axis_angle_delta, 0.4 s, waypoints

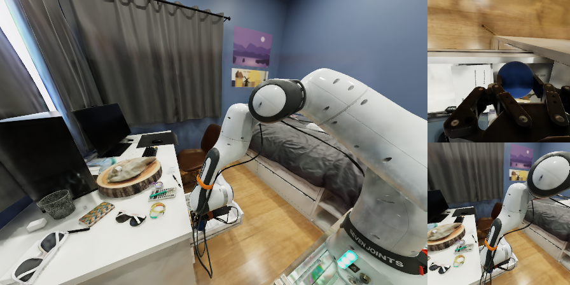R 432 355 -138, 0 22 -98, 0 98 22, 51. Camera 1 476 523, 83 -40 -39, -44 -90 -1

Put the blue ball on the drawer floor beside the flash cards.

position: 2.1 -8.0 4.3; rotation: -0.97 -0.01 -0.26 6.1; gripper: 1.0
